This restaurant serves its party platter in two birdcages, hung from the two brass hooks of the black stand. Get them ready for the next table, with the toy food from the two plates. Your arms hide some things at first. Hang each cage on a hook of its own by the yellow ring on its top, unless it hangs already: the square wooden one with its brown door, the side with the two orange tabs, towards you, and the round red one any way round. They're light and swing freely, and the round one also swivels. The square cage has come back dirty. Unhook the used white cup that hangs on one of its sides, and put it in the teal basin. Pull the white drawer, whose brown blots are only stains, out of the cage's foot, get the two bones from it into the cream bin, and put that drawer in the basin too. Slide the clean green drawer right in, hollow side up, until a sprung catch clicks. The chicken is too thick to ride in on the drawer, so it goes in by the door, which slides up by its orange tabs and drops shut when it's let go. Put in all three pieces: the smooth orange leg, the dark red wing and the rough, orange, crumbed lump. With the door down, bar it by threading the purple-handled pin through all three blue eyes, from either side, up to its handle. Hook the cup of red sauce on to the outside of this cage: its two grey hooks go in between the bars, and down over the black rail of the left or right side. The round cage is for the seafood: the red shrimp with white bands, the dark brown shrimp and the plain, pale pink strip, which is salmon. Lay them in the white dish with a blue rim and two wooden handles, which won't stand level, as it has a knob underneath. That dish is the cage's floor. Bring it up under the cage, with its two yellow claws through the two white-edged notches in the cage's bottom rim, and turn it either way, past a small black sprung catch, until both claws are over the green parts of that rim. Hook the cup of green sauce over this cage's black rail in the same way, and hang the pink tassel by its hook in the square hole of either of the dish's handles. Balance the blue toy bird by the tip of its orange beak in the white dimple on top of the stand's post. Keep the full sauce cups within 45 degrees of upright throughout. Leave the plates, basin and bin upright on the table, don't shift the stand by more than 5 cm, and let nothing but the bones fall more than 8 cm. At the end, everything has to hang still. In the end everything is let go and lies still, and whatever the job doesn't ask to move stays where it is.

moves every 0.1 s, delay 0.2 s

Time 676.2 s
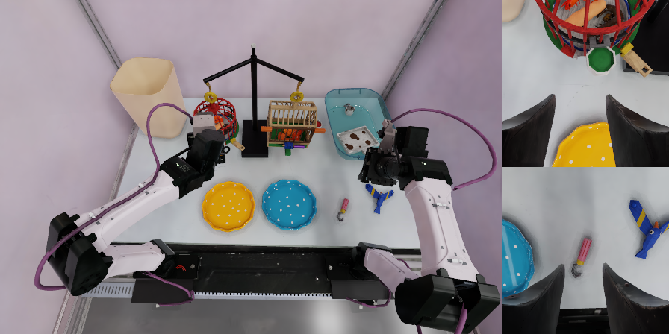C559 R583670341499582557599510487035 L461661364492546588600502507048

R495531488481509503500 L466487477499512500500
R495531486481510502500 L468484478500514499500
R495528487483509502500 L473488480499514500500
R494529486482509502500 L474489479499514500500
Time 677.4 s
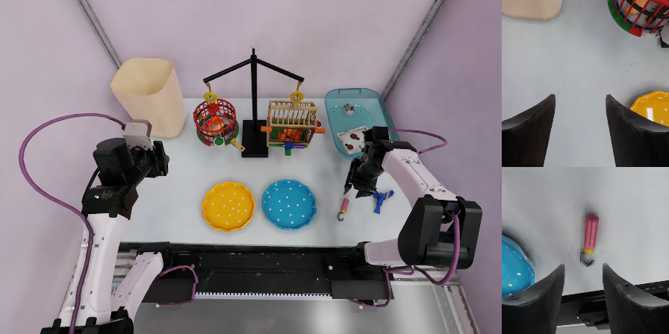C559 R579694337499599515592507462035 L426651350508547588600501491048

R499512485489503499500 L493479492505507500500
R499509486490502499500 L500481493504508500500
R499505487492502498500 L500484494503507500500
R499505487492502498500 L496483495503505500500
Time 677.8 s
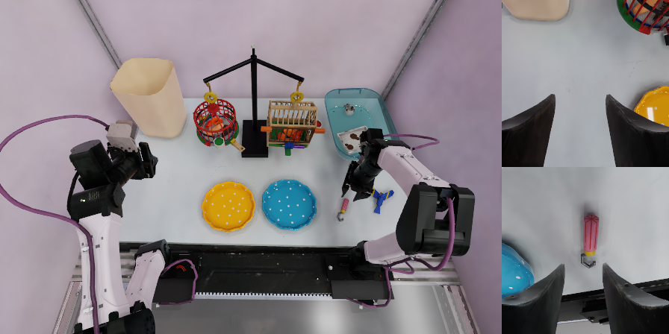C559 R578698336498600507591505458035 L419649348510545589599500489048

R500505487493501498500 L494485496503503500500
R500504487493501498500 L498487497503504499500
R500503488494501498500 L502488498503504499500
R500503488494501498500 L501488498503504499500
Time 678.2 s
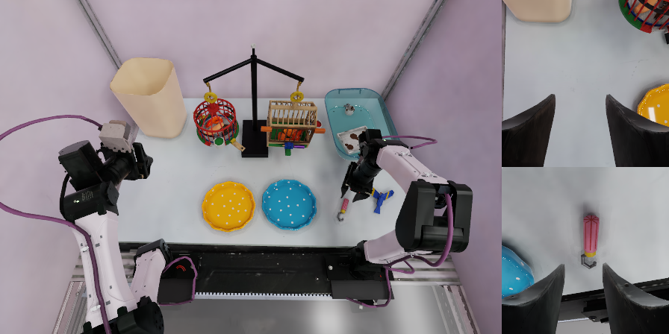C559 R578699336498600505590504457035 L416647347510545589599501488048

R500502488494500498500 L500487499503503500500
R500502488494500498500 L498487499503502500500
R500502488494500498500 L499487499502502500500
R501502489494500498500 L502487499502503499500
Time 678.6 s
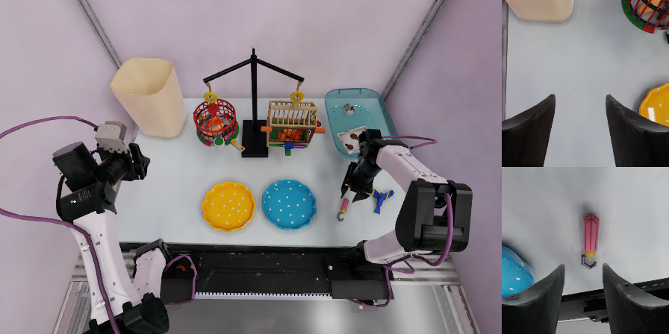C559 R578699336498600505590504457035 L414646346510544589599501488048

R501501490495500499500 L503488499502503499500
R501501493497500499500 L505490499502503499500
R500500496 L506490499502503499500
L506490500503503500500
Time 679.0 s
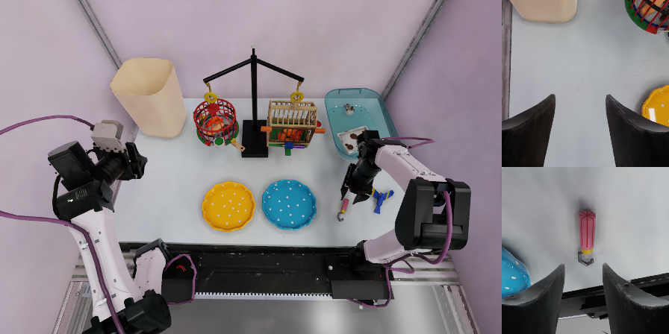C559 R578699334499600501590501457035 L412645346510544589599501489048

L506490500503503500500
L505491500502502500500
L504493500
L503495499
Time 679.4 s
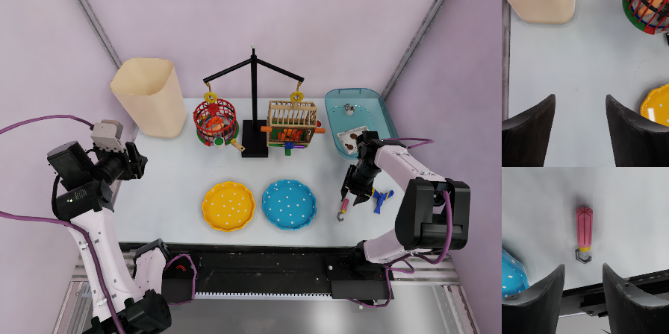C559 R578699333500600500590500457035 L413644346511543589599500488048

hold
hold
hold
hold
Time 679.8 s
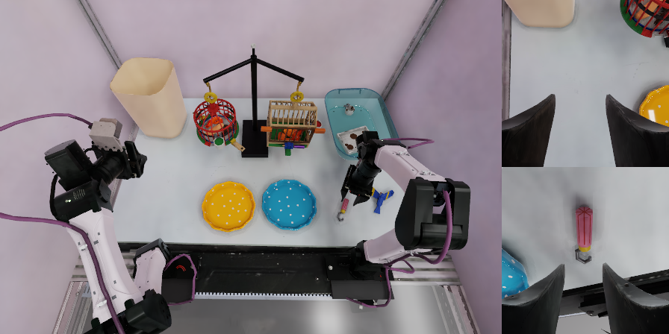C559 R578699333500600500590500457035 L413643346511542590599501487048

hold
hold
hold
hold
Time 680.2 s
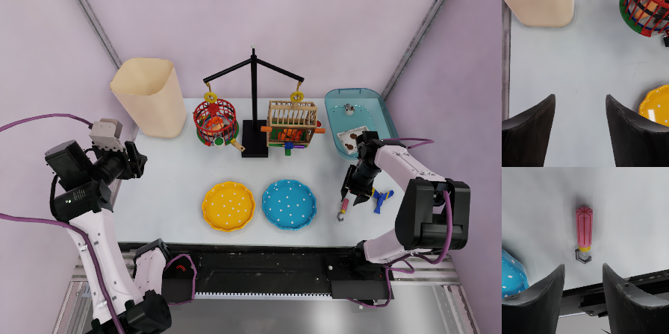C559 R578699333500600500590500457035 L414643346511542590599501487048

hold
R500502500
R500505500
R501513500
R502518502501501500500
R503522504
R503523505
R503521506
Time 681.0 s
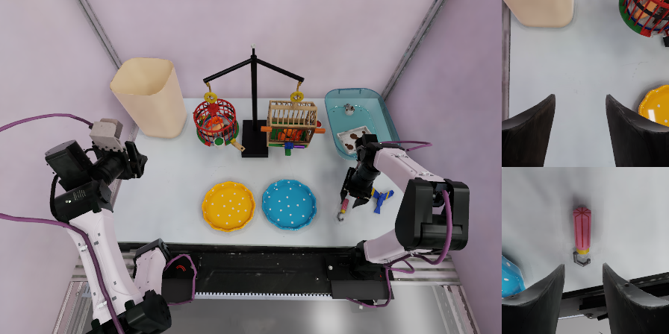C559 R578702332500600499590500457035 L414643346511542590599501487048

R502518506
R502515506
R502514506
R502514505
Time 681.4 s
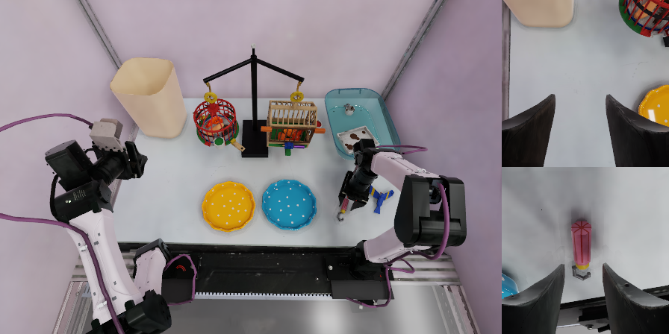C559 R578707332500600500590500457035 L414643346511542590599501487048

R502513503
R502512503
R502511503
R502509503
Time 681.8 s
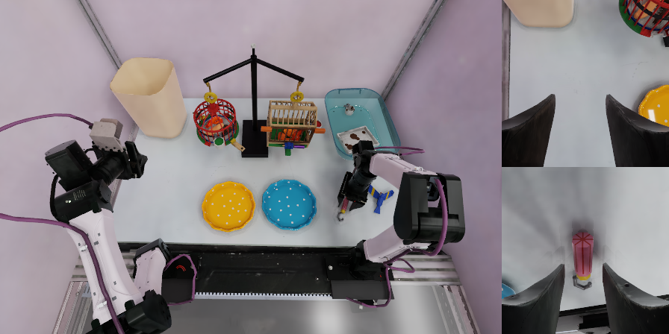C559 R578710332500600500590500457035 L414643346511542590599501487048

R502507502
R502505502
R502505501
R502504501
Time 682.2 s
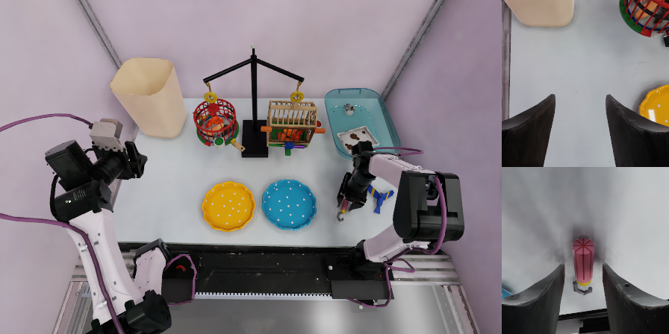C559 R578711333500600501590500457035 L414643346511542590599501487048

R502502501
hold
hold
hold
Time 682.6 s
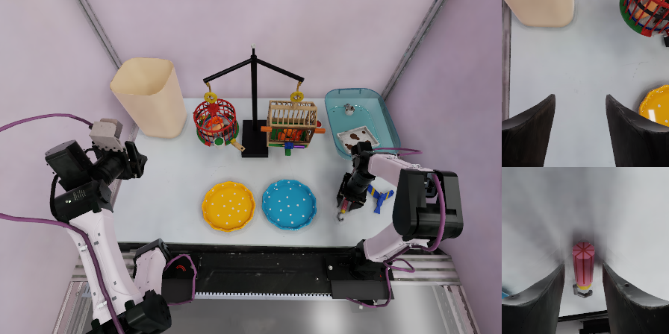C559 R578712333500600500590500456035 L414643346511542590599501487048

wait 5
R501501501500500500464
R501501501500500499464
R500501501501500500477
R500500501501500500485
R500500501501500500485
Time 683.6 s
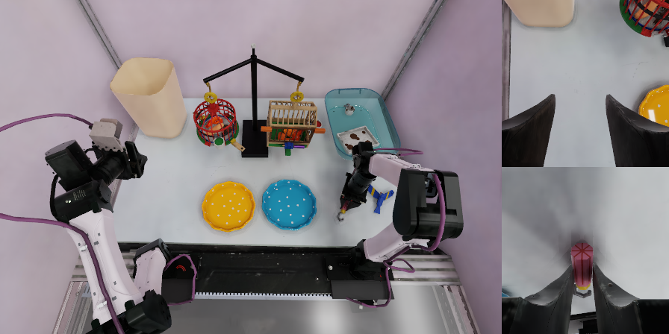C559 R578712333500600500590500456016 L414643346511542590599501487048

R500500501501500500485
R499496498500501500490
R499493495498502500490
R498487497498506500490
R498482499498509500490
R498476506500515500490
R498472515503519500490
R498474521504523500490
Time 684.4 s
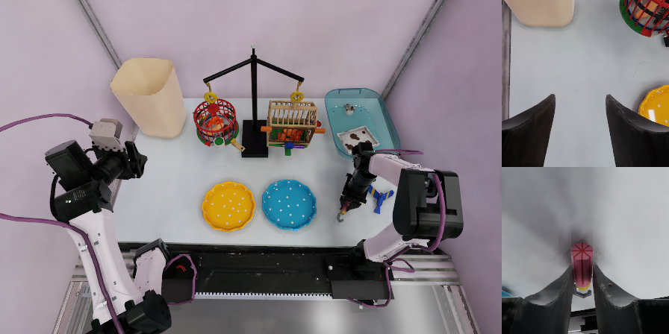C559 R578711331500600497588499453016 L414643346511542590599501487048

R498478521503526500490
R497483521502528500490
R497488520501529501490
R498493519500530501490
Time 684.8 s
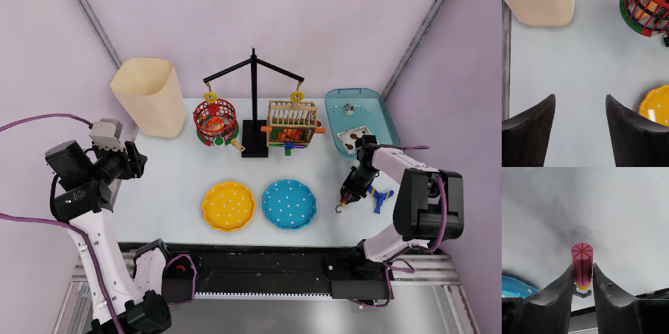C559 R578707336500600500579500439016 L414643346511542590599501487048

R499495519499530501490
R499495522500530501490
R500495526501529501490
R501498526502527501490
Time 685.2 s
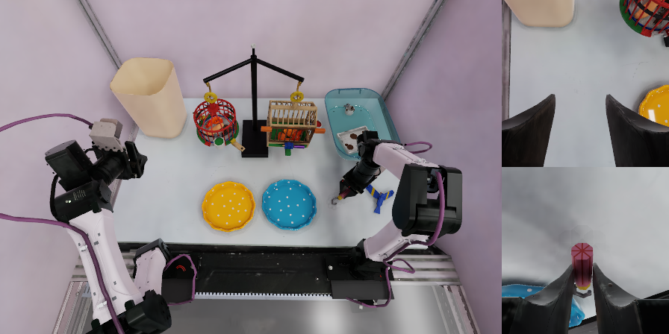C559 R578706342500600501558501419016 L414643346511542590599501487048

R501500526502524501490
R501499520502517501490
R500501519502513501490
R500501516503509501490
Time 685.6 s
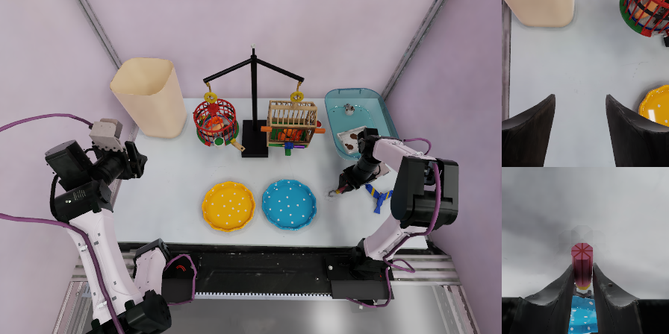C559 R578707347500600500540500408016 L414643346511542590599501487048

R500502515503508501490
R499500513502506501490
R499500510502504501490
R499501507501503501490
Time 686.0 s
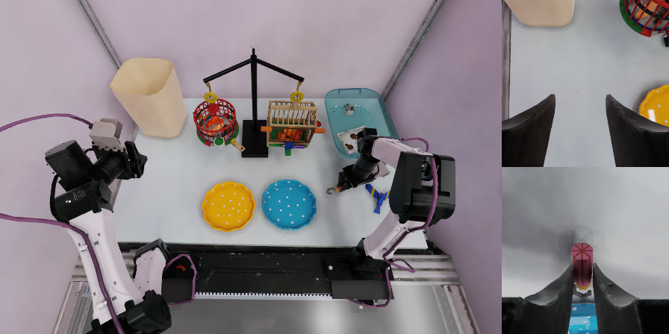C559 R578710350500600500531500405016 L414643346511542590599501487048

R498502507
R498502505
R498503503
R498501501
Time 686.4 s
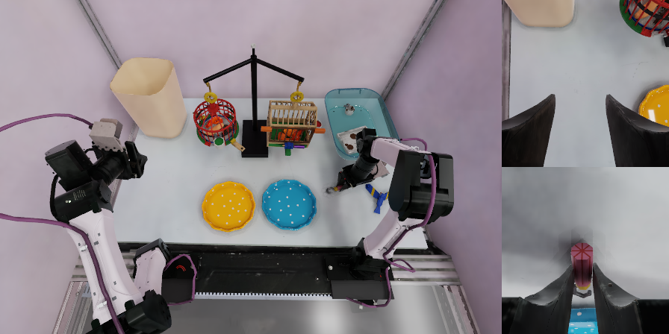C559 R578712351500600500529500404016 L414643346511542590599501487048

R498500499
R497500498
R497500497
R497500497
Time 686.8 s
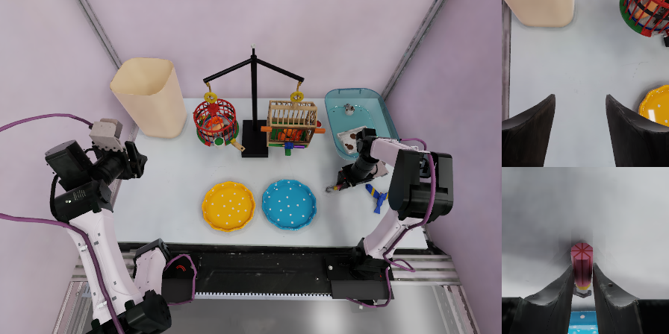C559 R579712352500600502529502404016 L414643346511542590599501487048

R497500497
R497500497
R497500497
R498500497
R498500498
R498500498
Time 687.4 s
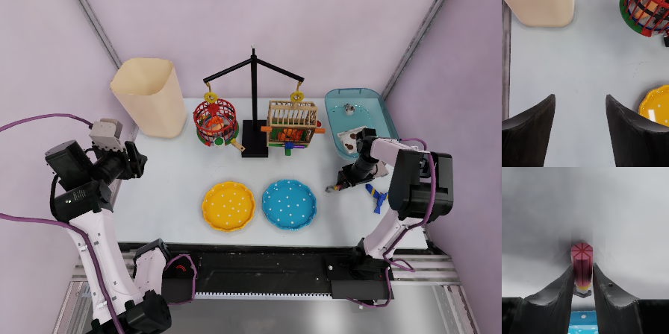C559 R579712352500600502528502404016 L414643346511542590599501487048

R499500498
hold
hold
hold
hold
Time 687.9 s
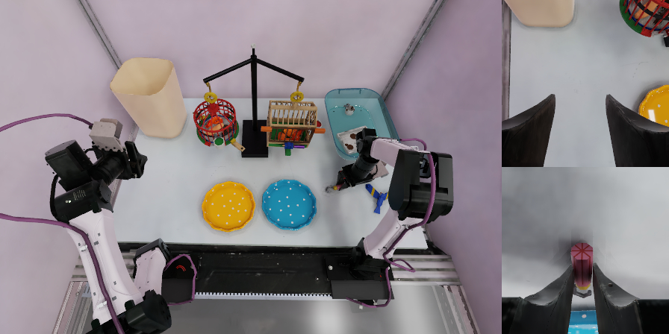C559 R578712352499600502527502404016 L414643346511542590599501487048

R500500499499500500517
R500500499499500500517
R500500499499500500516
hold
hold
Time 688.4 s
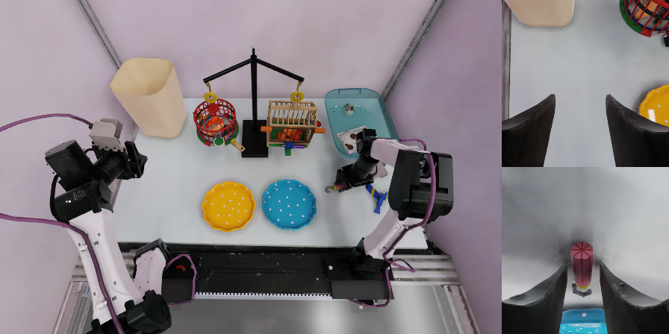C559 R578712352498600502527502404031 L414643346511542590599501487048

hold
hold
R501495497498499499500
R501491494497499499500
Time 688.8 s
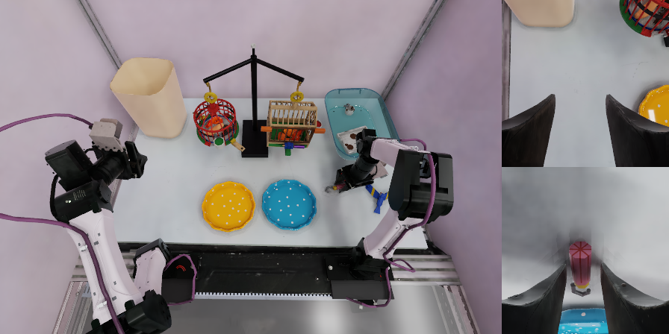C559 R578712351498600501527501404032 L414643346511542590599501487048

R501481495498498499500
R502473499500496499500
R502464506504491498500
R502458511508487497500
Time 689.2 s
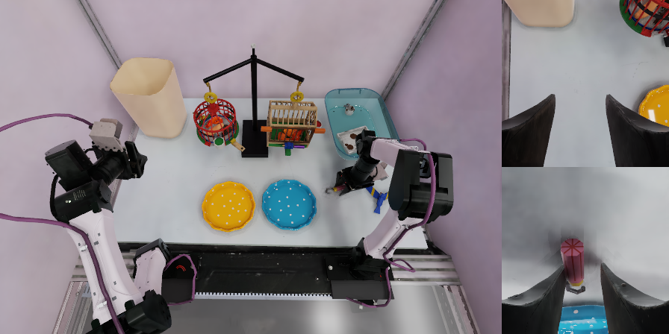C559 R577712348497600495527496404032 L414643346511542590599501487048

R503462510509482497500
R503468506509477497500
R502477501507473496500
R502483499506471496500
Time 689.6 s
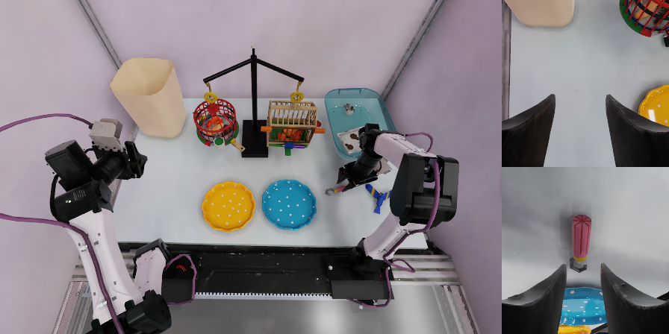C559 R577703349498600498535499407032 L414643346511542590599501487048

R503485500507470496500
R504486499507469496500
R505488499506469495500
R504490498506468495500
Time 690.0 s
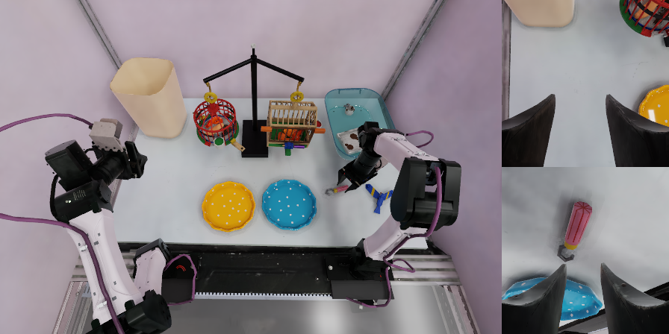C559 R577701347498600499557500418032 L414643346511542590599501487048

R504493497505468495500
R504494496504468495500
R505494498504469495500
R505494499505469495500
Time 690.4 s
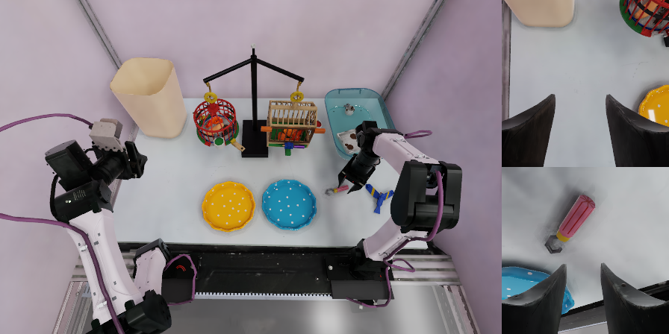C559 R577700345500600501577501436032 L414643346511542590599501487048

R506495500505469496500
R506495500505468496500
R506495502504468496500
R505495503505468496500
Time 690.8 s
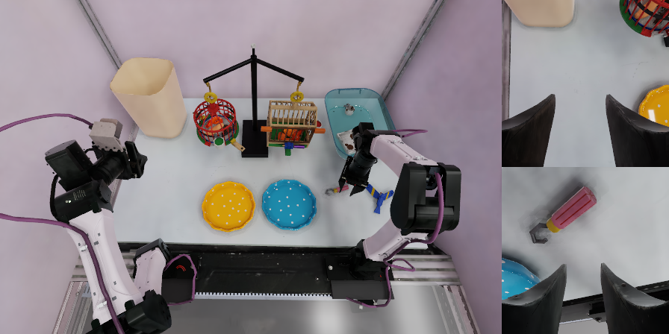C559 R578700342501600500591499458032 L414643346511542590599501487048

R505495504505468496500
R505496504505469496500
R505496505505469496500
R505496507505469496500
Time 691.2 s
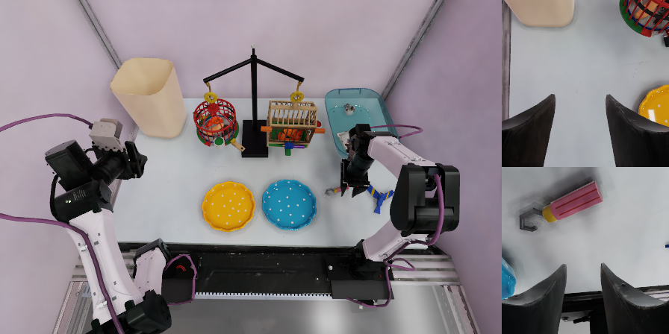C559 R578701340502600499599498485032 L414643346511542590599501487048

R505496507505468496500
R505495509505468496500
R505495509505468497500
R505495510505469497500
